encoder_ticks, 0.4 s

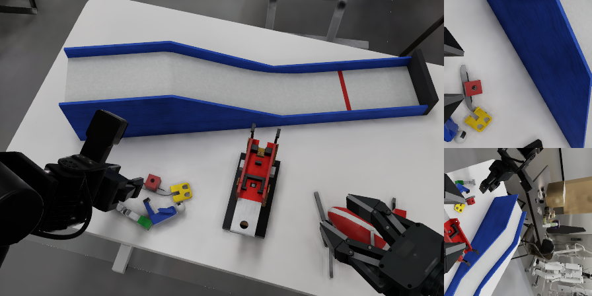R joints 62 -106 -30 -135 -69 -11 0, 364 -82 303, 42 84 -35, 89 -46 -2, 45. L joints 6 26 8 -129 45 86 17, 389 279 93, 52 -8 -85, -17 -99 -1, 44. Camera 151 7 853, 42 15 -90, 33 -94 0
2751,840,1702,514,1263,1923,2044,45,2111,2340,2137,577,2555,3029,2243,44

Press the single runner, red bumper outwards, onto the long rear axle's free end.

2879,779,1679,564,1307,1748,2010,44,2068,2202,2124,645,2566,3046,2409,44
